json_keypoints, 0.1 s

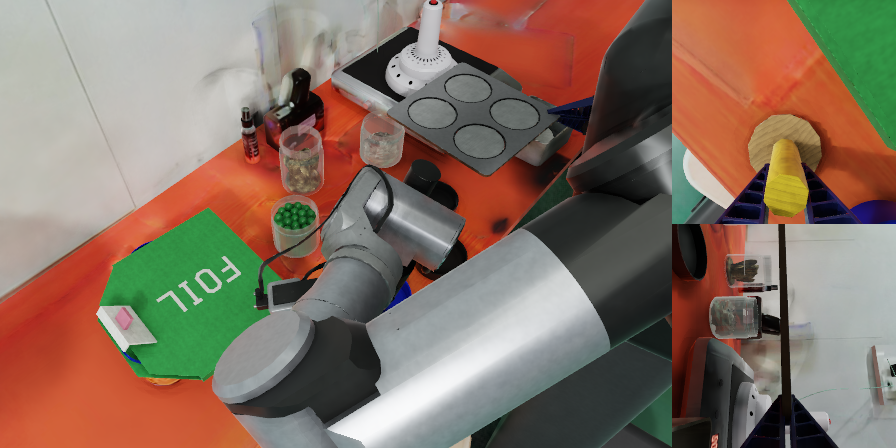R 193 -332 139, 82 57 0, 0 0 100, 6. L 272 243 63, 24 24 -94, 70 -71 0, 23. Camera 42 528 772, 38 -51 -77, -80 -59 0
{"right": {"points": [94.6, -400.1, 139.2, 193.2, -331.7, 126.5, 193.1, -331.6, 152.1]}, "left": {"points": [242.4, 214.3, 175.9, 286.7, 227.6, 63.1, 256.6, 258.1, 63.0]}}

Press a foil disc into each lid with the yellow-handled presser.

{"right": {"points": [94.6, -400.0, 139.1, 193.3, -331.6, 129.2, 193.2, -331.6, 149.2]}, "left": {"points": [245.0, 225.9, 202.8, 279.6, 235.8, 87.8, 268.5, 255.4, 88.3]}}
